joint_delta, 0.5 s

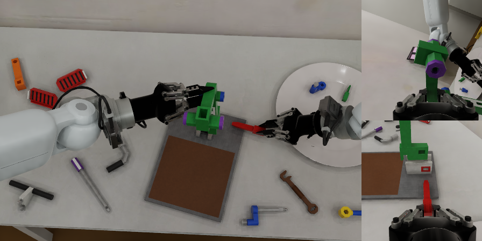R joints -4 48 -55 48 41 7 -56, 587 -174 36, 15 70 -69, 98 -20 0, 18. L joints -15 -45 82 -86 3 -25 -22, 560 -26 270, 37 -92 -9, -37 -6 -93, 21. Camera 113 -1 1092, 42 3 -91, 8 -100 0

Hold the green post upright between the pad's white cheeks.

R500500500500500500500482 L465495517516582480525479
